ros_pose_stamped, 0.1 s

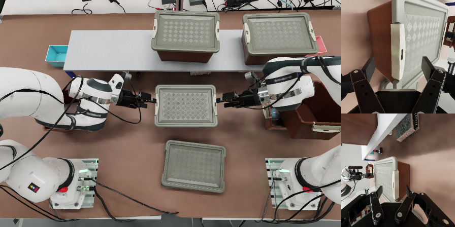R 308 -183 149, 8 77 -63, -2 -64 -77, 75. L 310 145 147, 4 -77 -64, 0 -64 77, 76. Camera -43 32 1036, 32 2 -95, 0 -100 -3
right_pose: {position: {x: 0.3075, y: -0.1826, z: 0.1488}, orientation: {x: -0.904, y: 0.025, z: -0.032, w: 0.426}}
right_gripper: {position: 0.0754}
left_pose: {position: {x: 0.3101, y: 0.1453, z: 0.1470}, orientation: {x: 0.906, y: 0.009, z: 0.020, w: 0.423}}
left_gripper: {position: 0.0760}

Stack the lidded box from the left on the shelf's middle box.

right_pose: {position: {x: 0.3072, y: -0.1667, z: 0.1317}, orientation: {x: -0.905, y: 0.022, z: -0.026, w: 0.423}}
right_gripper: {position: 0.0761}
left_pose: {position: {x: 0.3116, y: 0.1283, z: 0.1310}, orientation: {x: 0.907, y: 0.002, z: 0.019, w: 0.421}}
left_gripper: {position: 0.0759}
